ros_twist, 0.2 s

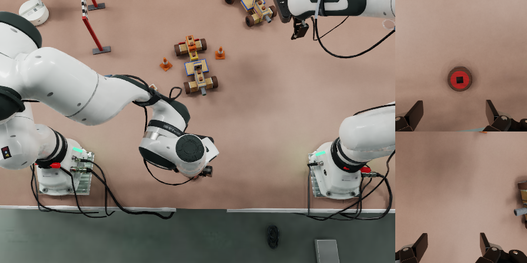R 466 -348 186, 0 0 -100, 97 24 0, 77. L -80 29 96, 0 1 -100, -16 -99 -1, 88. Camera -264 -1 1123, 31 1 -95, 1 -100 0

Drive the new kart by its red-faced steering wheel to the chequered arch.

right_twist: {linear: {x: 0.000, y: 0.000, z: 0.000}, angular: {x: 0.00, y: 0.00, z: 0.00}}
right_gripper: {position: 0.078}
left_twist: {linear: {x: 0.003, y: 0.001, z: -0.029}, angular: {x: 0.00, y: 0.00, z: 0.00}}
left_gripper: {position: 0.087}
